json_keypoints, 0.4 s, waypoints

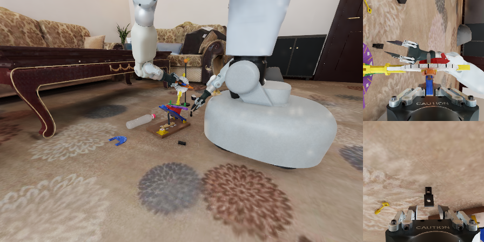R 400 -211 57, 42 57 -71, -80 60 1, 41. L 393 -42 289, -33 -86 -38, -6 -39 92, 13. Camera -126 840 474, 47 -78 -41, -86 -52 0
{"right": {"points": [349.9, -279.7, 141.3, 424.7, -229.3, 56.5, 375.9, -192.9, 56.9]}, "left": {"points": [432.3, 61.8, 335.5, 392.1, -48.1, 304.4, 394.1, -35.5, 274.3]}}

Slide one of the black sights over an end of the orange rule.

{"right": {"points": [356.7, -266.8, 118.9, 431.9, -216.6, 34.1, 382.5, -179.7, 34.6]}, "left": {"points": [432.5, 62.0, 335.4, 392.8, -45.5, 298.6, 393.9, -37.8, 280.1]}}
